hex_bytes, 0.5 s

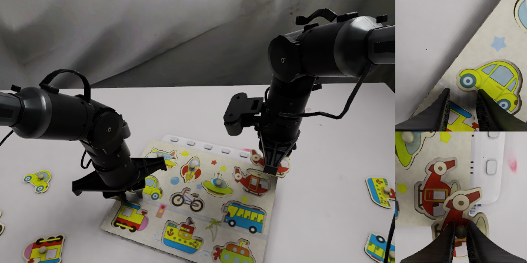R 130 389 350, 0 100 10, 35 -9 93, 11. L -144 448 314, 6 99 14, 96 -9 26, 25. Camera 477, -2 67 74, 100 3 0

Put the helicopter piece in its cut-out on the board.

8B97728987BD7F28DDFFF800800800800800800BE6
